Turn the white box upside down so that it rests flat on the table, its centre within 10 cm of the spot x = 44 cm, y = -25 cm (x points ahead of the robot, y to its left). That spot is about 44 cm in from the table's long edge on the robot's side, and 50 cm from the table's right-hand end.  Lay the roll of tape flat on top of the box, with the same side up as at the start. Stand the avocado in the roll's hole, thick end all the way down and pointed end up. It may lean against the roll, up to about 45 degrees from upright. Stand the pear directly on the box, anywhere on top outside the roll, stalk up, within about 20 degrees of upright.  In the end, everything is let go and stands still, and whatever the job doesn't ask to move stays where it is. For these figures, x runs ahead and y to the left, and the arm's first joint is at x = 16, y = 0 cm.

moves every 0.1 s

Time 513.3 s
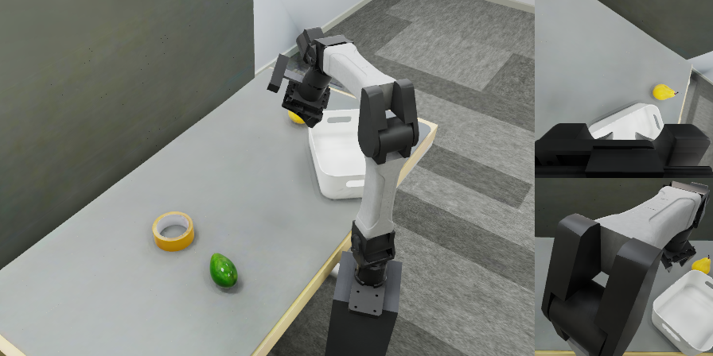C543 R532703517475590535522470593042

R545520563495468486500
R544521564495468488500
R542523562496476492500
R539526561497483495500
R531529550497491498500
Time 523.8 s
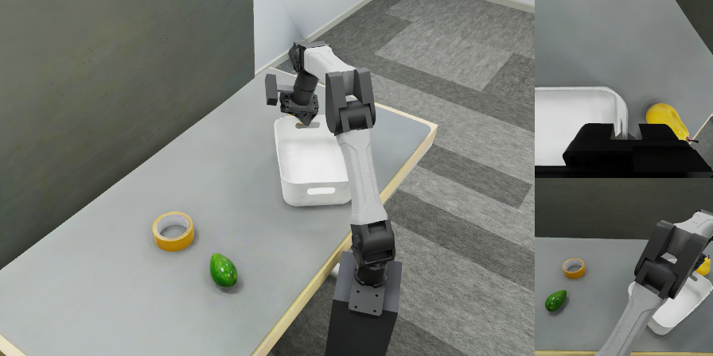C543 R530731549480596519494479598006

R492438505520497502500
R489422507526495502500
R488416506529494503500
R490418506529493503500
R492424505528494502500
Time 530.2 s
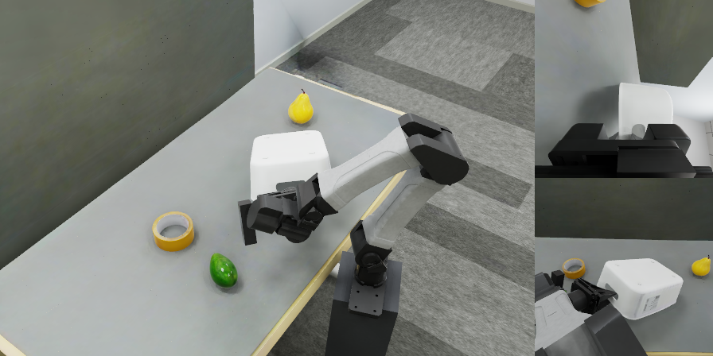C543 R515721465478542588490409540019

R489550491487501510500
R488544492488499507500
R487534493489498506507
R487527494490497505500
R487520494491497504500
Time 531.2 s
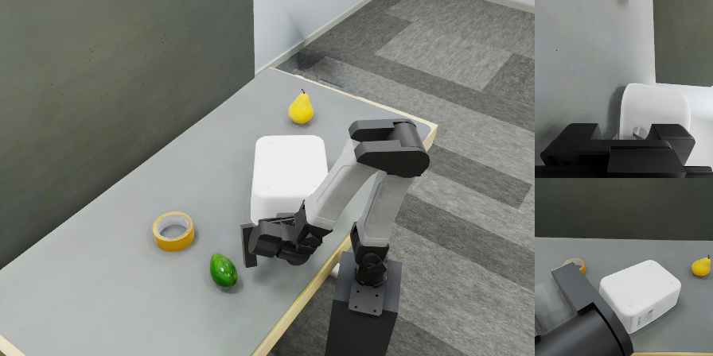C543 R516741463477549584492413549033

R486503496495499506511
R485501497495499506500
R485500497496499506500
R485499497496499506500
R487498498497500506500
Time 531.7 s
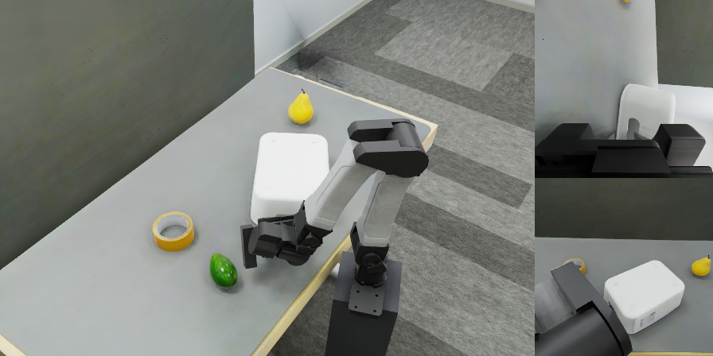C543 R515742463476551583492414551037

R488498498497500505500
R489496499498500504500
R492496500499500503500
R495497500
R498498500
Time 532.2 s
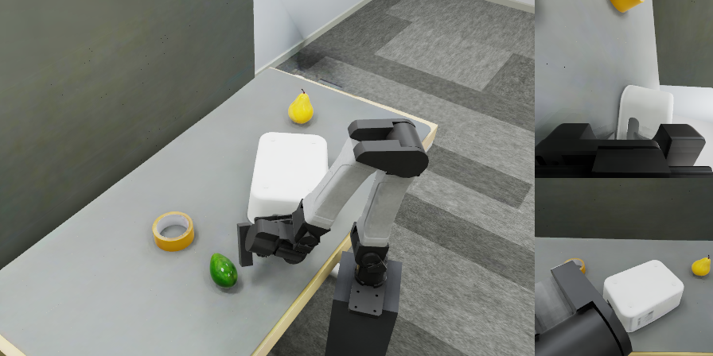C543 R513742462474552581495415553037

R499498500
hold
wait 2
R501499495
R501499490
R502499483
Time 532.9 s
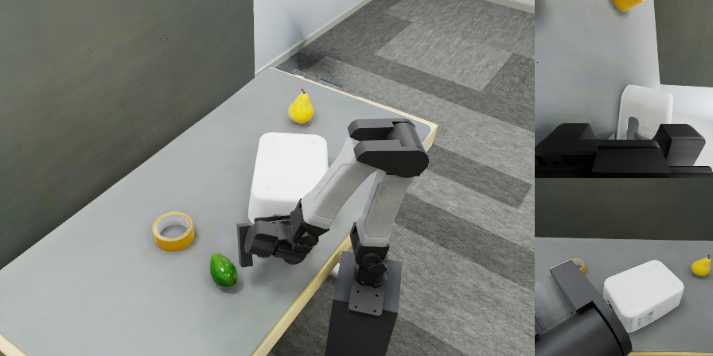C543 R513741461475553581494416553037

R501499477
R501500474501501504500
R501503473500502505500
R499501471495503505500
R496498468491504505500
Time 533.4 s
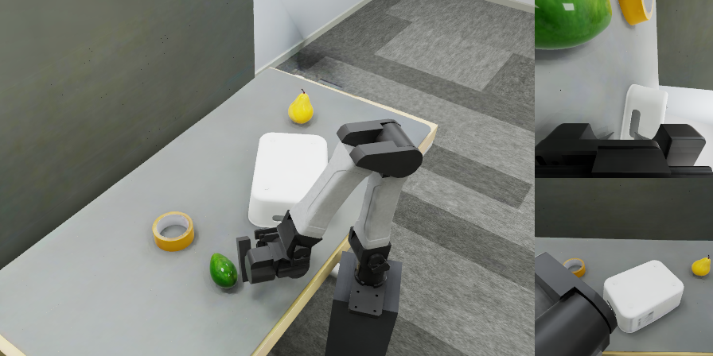C543 R513739451476553581491415552037

R479492473481509505500
R465490479473514504500
R450487486467515503500
R444487490464514502500
R439490491462507501500
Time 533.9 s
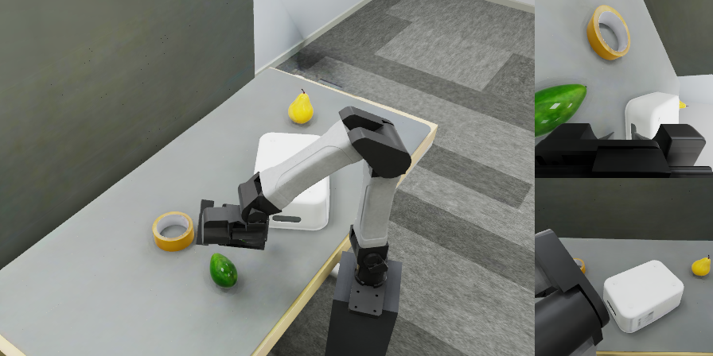C543 R493728447483574565514436576037

R435491491461501502500
R431494490462495505500
R429496489463491507500
R430505488465486509500
R432512487467483511500
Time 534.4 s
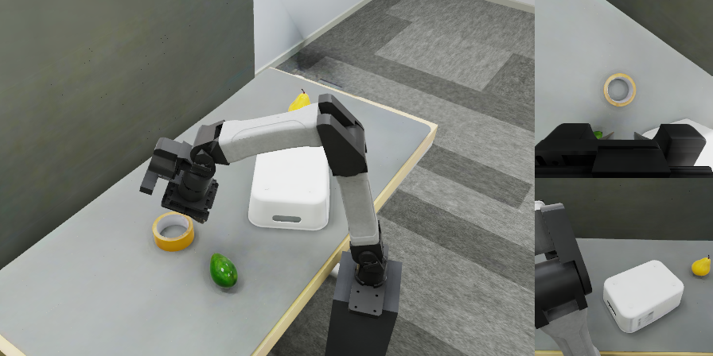C543 R463721450469590530522476595037

R445526486473483510500
R456534485477483509500
R478530484484487503500
R492522486489490499500
R498513489494493498500
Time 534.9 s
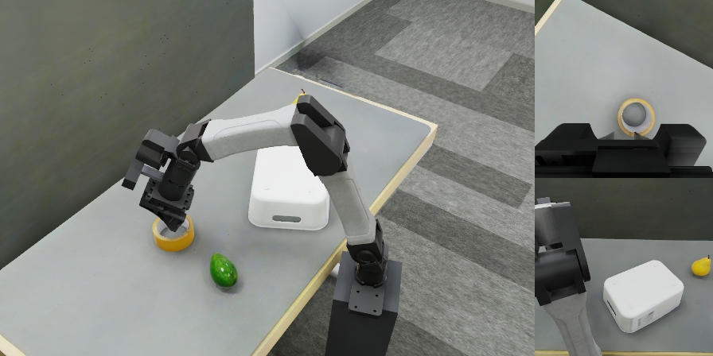C543 R449727448457590507512497599037

R499511492496495499500
R499511494497496498500
R500511495497497498500
R501511496498498498500
R501508498
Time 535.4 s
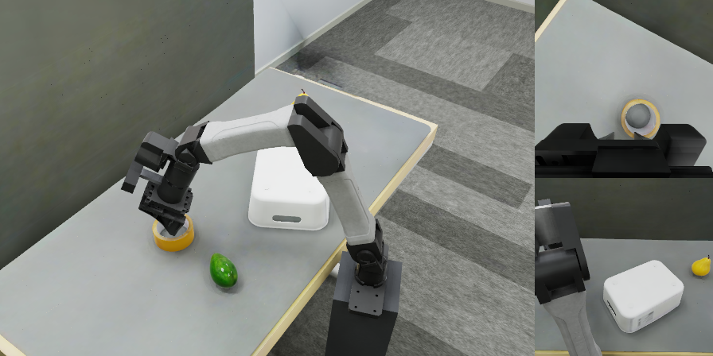C543 R449729447457590503509500600037

R501504499
R502503499
R502503500
R502503500
R502503500
R502503500
R502503500
R502503500
R502503500
R502502500
R502501500
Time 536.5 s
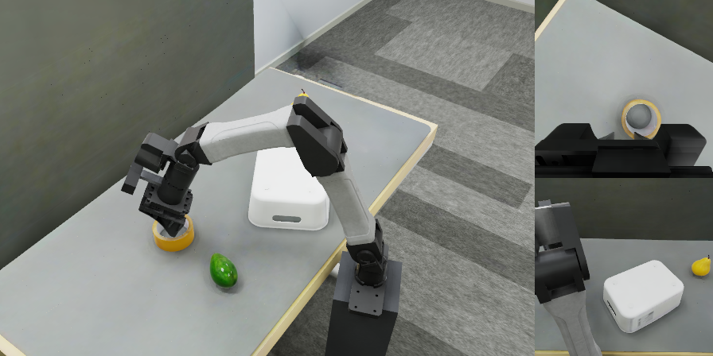C543 R449730447457590503508501600037

hold
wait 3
R494513500
R489526500
R488533499
R493533498499500497500
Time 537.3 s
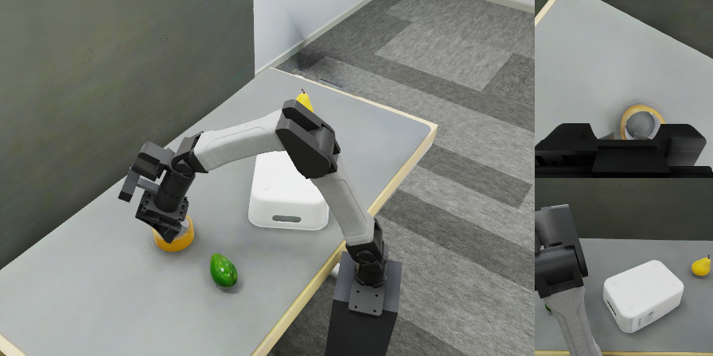C543 R445737447457590503508501600037

R493524498
R492516498
R494508498
R497503498
R497500497
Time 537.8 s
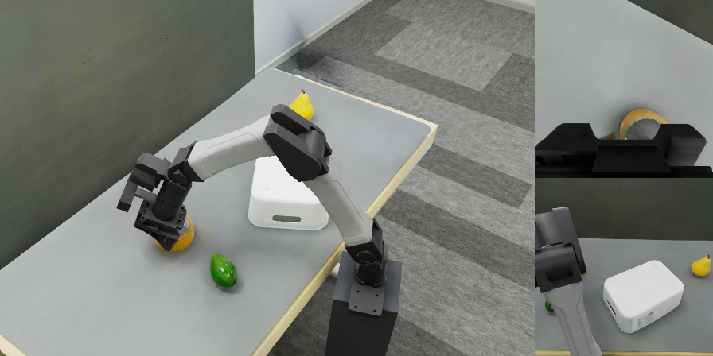C543 R444743448458591503508501600037

R497499497
R497499498
R497499498
R497499498
R498499499
R498499499
R498498499
R498498499
R498499499
R498498499
R498498499
R498498499
R498498499
R498498499
R498498500
R498498500
R499498501
hold
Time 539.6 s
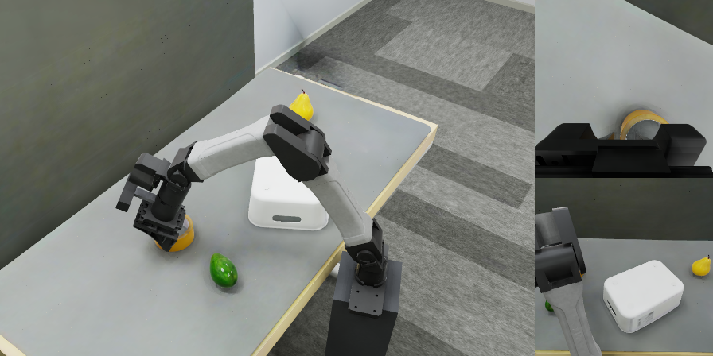C543 R443743447458591503509501600037

hold
hold
R500500500501500500463
R500500500501500500463
R500500500500500500478
R500500501500500500491
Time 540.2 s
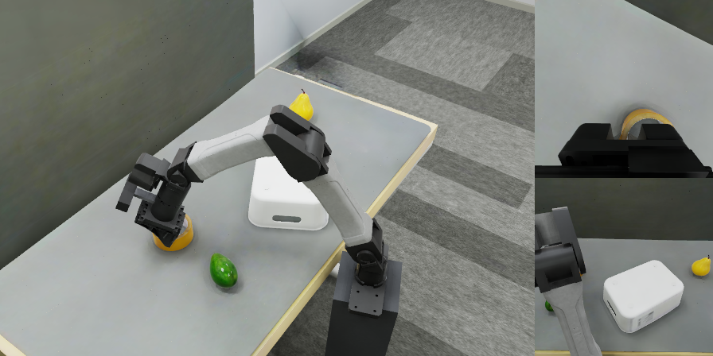C543 R443743447458591503509501600010

R500499501500500500491
R500500501500500500491
R501488501
R503477501
R515460508500501500491
R526444515501503502491
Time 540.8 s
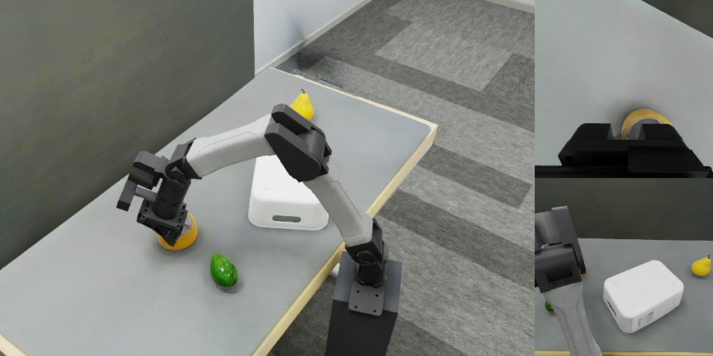C543 R448741446464593501509502600010

R540434522502505505491
R547427532503508509491
R561437535502510506491
R570454532501511502491
R573468530500512500491
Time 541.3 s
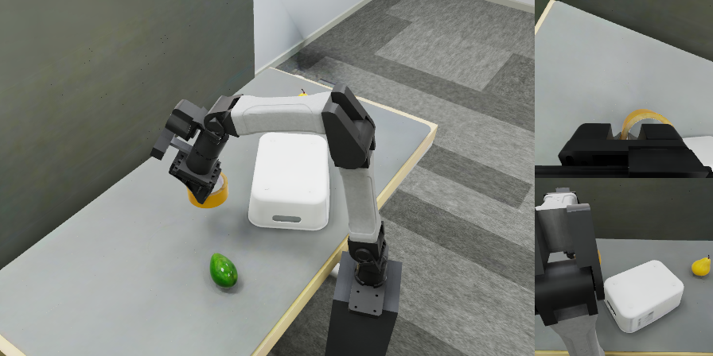C543 R467716458459591509523500597010

R574472528500513500491
R575473528500515500491
R575475528501516501491
R573484527501517501491
R571493525500518501491
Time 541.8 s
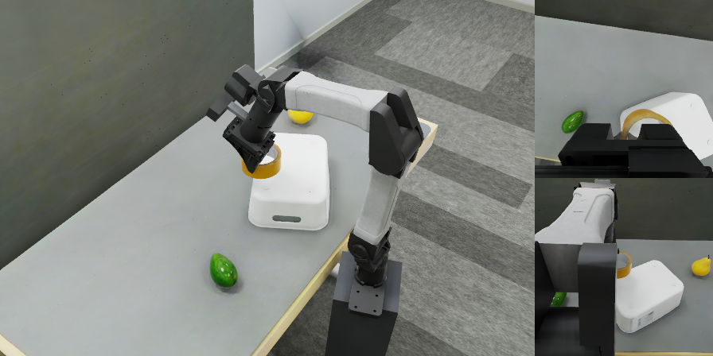C543 R495706472462590521548500588010

R556510516499513500491
R542524508499509500491
R523521500499503500491
R513512496
R507501496
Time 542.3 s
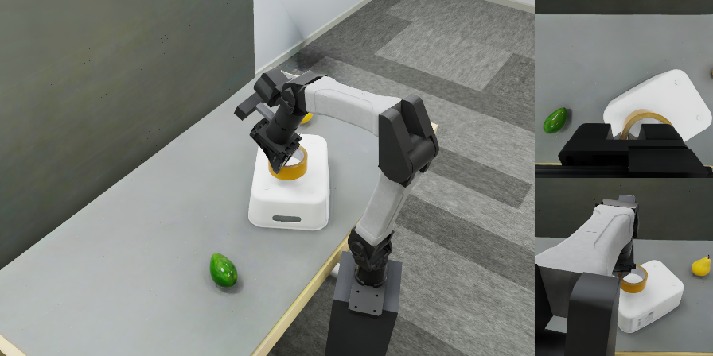C543 R507712476467591524558500582010

R506500497
R506500497
R506500497
R505500497
R503500498
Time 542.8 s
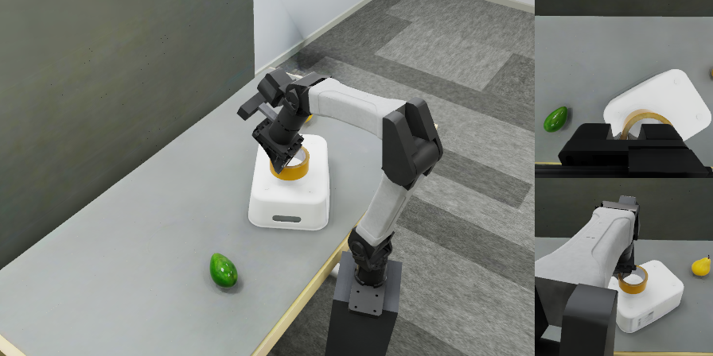C543 R508711476465591524557500582010

R502501499
hold
hold
hold
hold
R500507500
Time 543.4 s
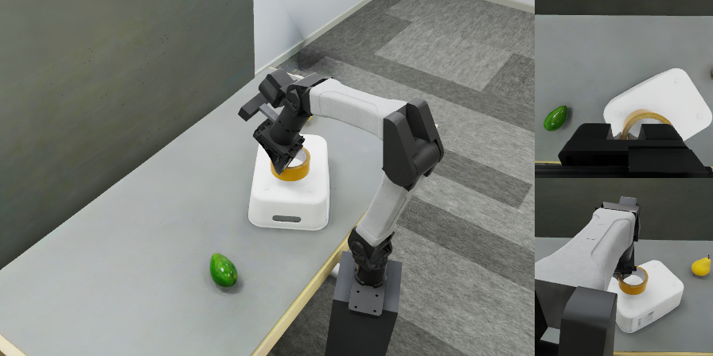C543 R509712476465590524557500582010

R501515500
R502518499
R502516499
R500512500
R500511500
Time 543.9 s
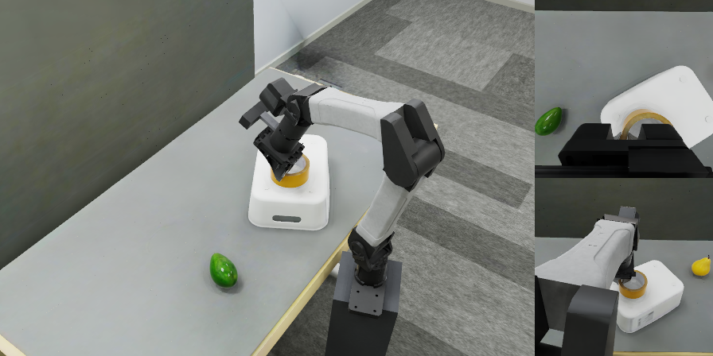C543 R509717476464590524557500582010

R501508499
R501505499
hold
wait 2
R500501500500500499523
R500501500500500499523
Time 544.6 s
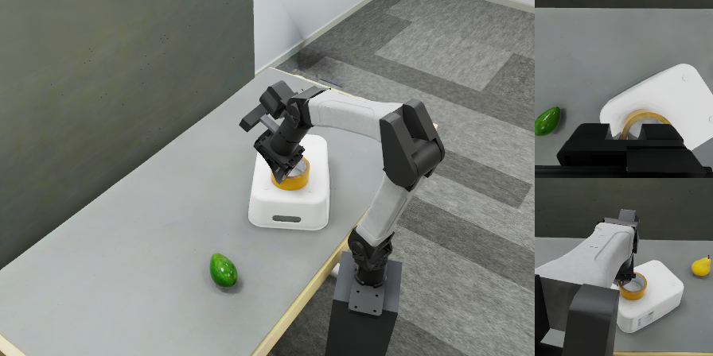C543 R509719476465590524557500582022

R500501500500500499520
hold
hold
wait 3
R500493500
R500485500
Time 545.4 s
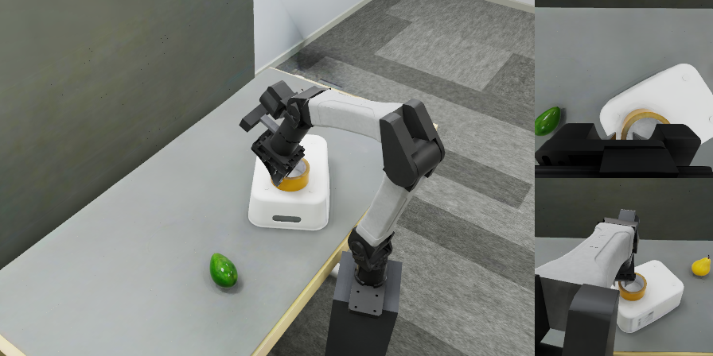C543 R510719475465591523557501582032

R498468498497503500500
R493452498496506502500
R475459480489511503540
R461475460481516502540
R452500441476517498528
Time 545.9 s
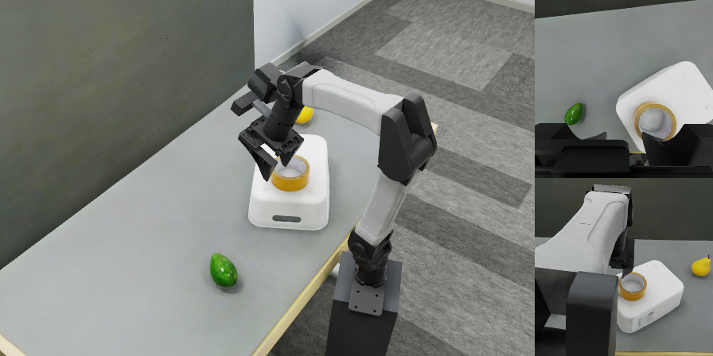C543 R504707467469594514562509578071

R450513435475518496507
R450521434477519494500
R451523434478520492500
R453526438481522490500
R454527441483523489500
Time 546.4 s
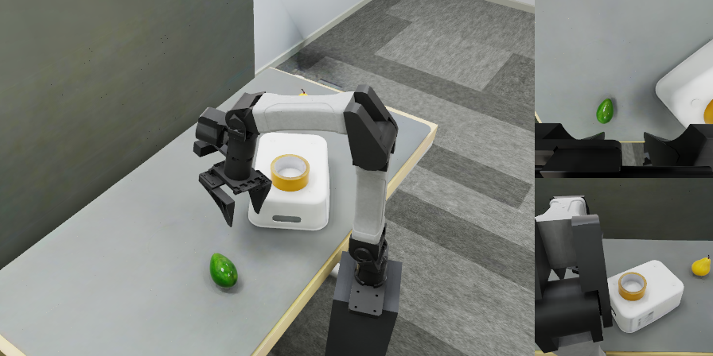C543 R487719441485599493576516563075

R461526454487524490500
R468524465489524492500
R479512480493519495500
R485503489496513498500
R489497494497507501500
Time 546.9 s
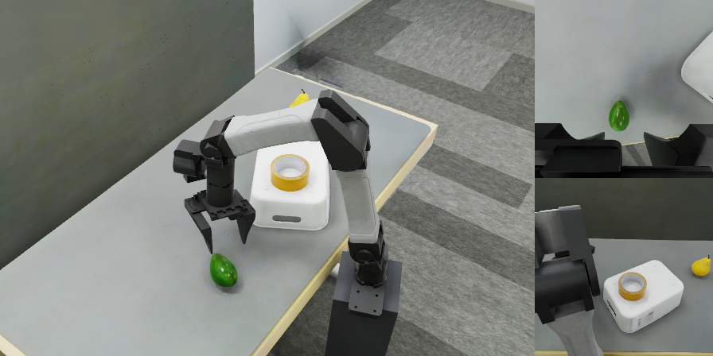C543 R480727431493599486588512545075

R490496495498504501500
R491496495498503502500
R491496496498502502500
R494498496
R495499497
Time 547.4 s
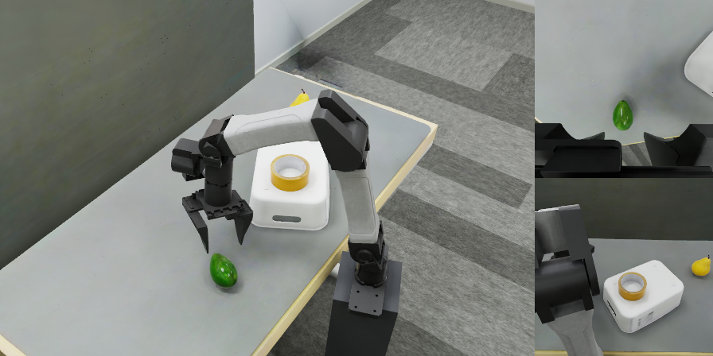C543 R478726430492599485590514542075

R498500498
hold
hold
hold
R498512498
R497523496
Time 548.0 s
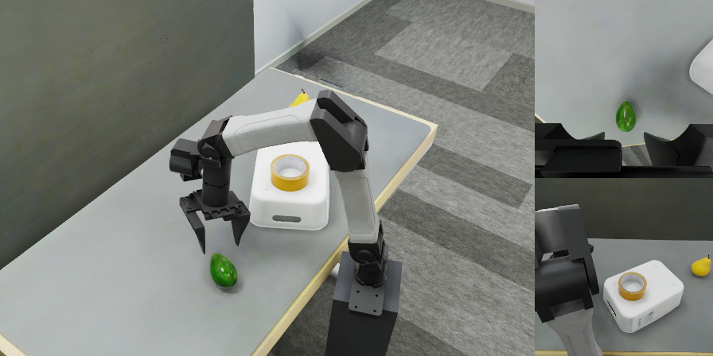C543 R475727430488598486589517542075

R502533493
R511540491499499494500
R513536492499500493500
R513529494499500494500
R512523495499500495500
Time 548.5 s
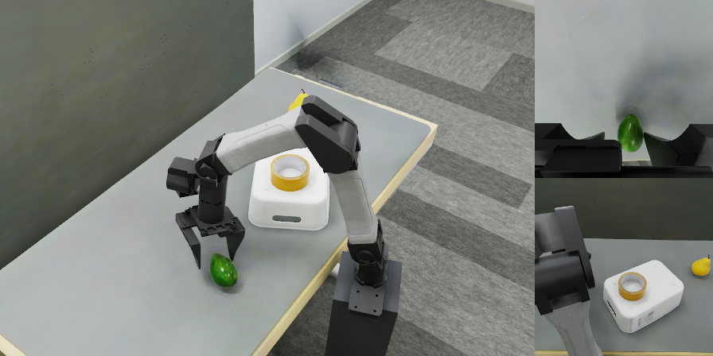C543 R473738428487598485588518543075

R512522496499500495500
R513518496499500495500
R514513496499500495500
R513509497500500495500
R512508497500500496500
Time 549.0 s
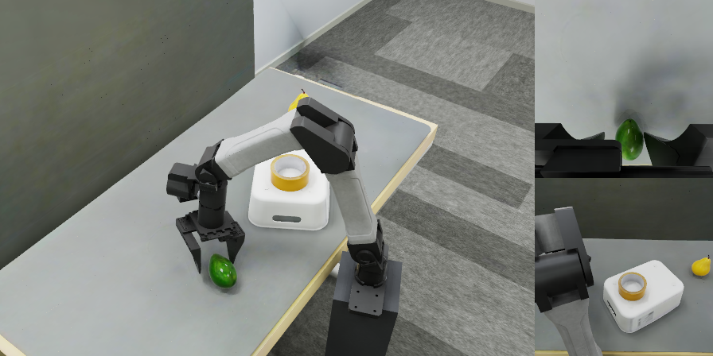C543 R473741428488598485589517543075

R512508497500500496500
R512508498500500496500
R510506499500500497500
R506504500
R503502500
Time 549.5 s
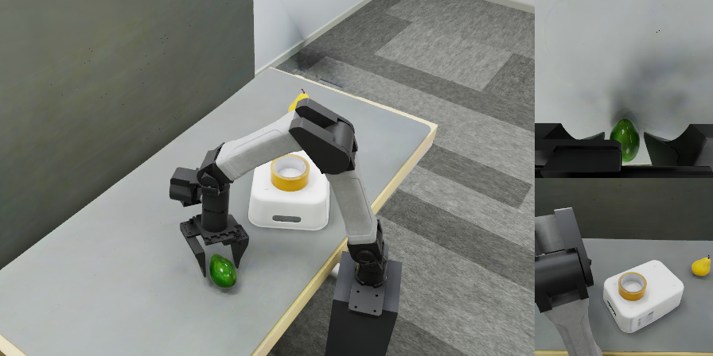C543 R476743427491598484589515543075

hold
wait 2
R500500501500500500493
R500499501500500500493
R500499501500500500487
R500499501500500500487
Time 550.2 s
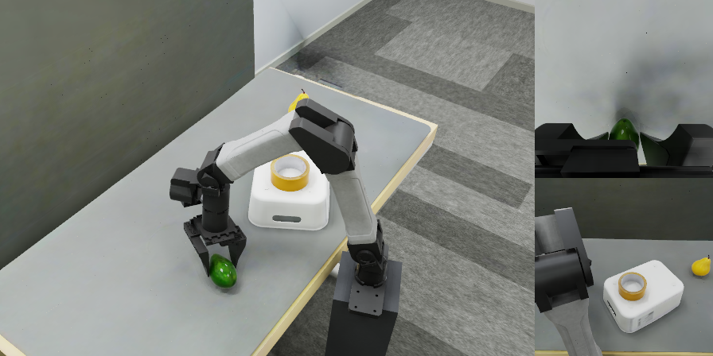C543 R476743427492598484589514543056

R500500501500500500487
R500499501500500500487
R500499501500500500493
R500499501500500500487
R500500501500500500487
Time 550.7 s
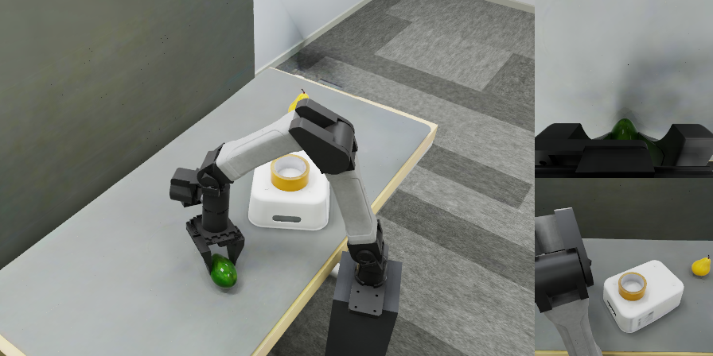C543 R476743427492598484589514543049

R500500501500500500493
R500500501501500500493
R500488502502499502493
R501476503503498505490
R506456515508495514490
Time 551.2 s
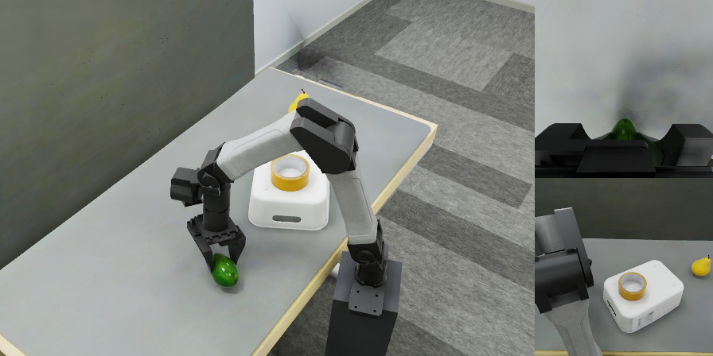C543 R477741427491599486589514544048

R509438528514493524490
R519431542519493528490
R527437554523496527490
R532448560527498523490
R536454560529500520490
